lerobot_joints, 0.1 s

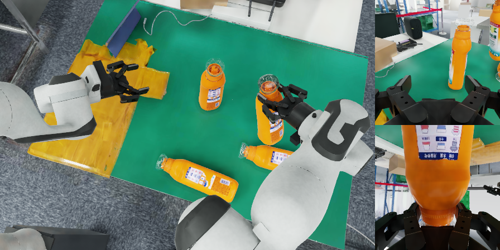R joints -33 19 0 -114 79 108 2, 624 -413 334, 60 72 -34, -77 63 -4, 50. L joints -14 19 -1 -126 -126 135 106, 620 -5 252, 58 -74 -34, -79 -62 -1, 85. Camera 169 -266 1223, 32 7 -95, 23 -97 0
{"right_j1.pos": -33.3, "right_j2.pos": 19.5, "right_j3.pos": -0.4, "right_j4.pos": -113.9, "right_j5.pos": 79.3, "right_j6.pos": 107.9, "right_j7.pos": 2.5, "right_grip.pos": 59, "left_j1.pos": -13.6, "left_j2.pos": 19.1, "left_j3.pos": -0.5, "left_j4.pos": -126.1, "left_j5.pos": -125.9, "left_j6.pos": 135.0, "left_j7.pos": 105.9, "left_grip.pos": 100}

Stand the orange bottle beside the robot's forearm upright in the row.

{"right_j1.pos": -34.6, "right_j2.pos": 26.1, "right_j3.pos": 2.1, "right_j4.pos": -112.5, "right_j5.pos": 91.0, "right_j6.pos": 105.3, "right_j7.pos": -3.4, "right_grip.pos": 13, "left_j1.pos": -13.6, "left_j2.pos": 19.1, "left_j3.pos": -0.5, "left_j4.pos": -126.1, "left_j5.pos": -125.9, "left_j6.pos": 135.0, "left_j7.pos": 105.9, "left_grip.pos": 100}
